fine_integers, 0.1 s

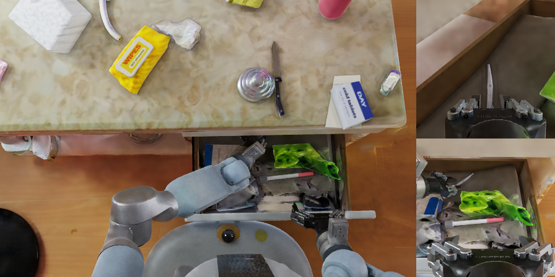R 224 -250 263, 57 0 -82, 0 -100 0, 104. L 487 -137 97, 63 -39 -67, -69 -68 -25, 35. Camera 171 54 1426, 21 0 -98, -2 -100 0
22431,-25006,26298,-29926,-56,-9459,10360,48708,-13655,9722,25188,-12235,12324,3497

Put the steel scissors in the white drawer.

22460,-24991,26270,-29914,-53,-9483,10360,48898,-13481,9422,25254,-12177,12365,4599
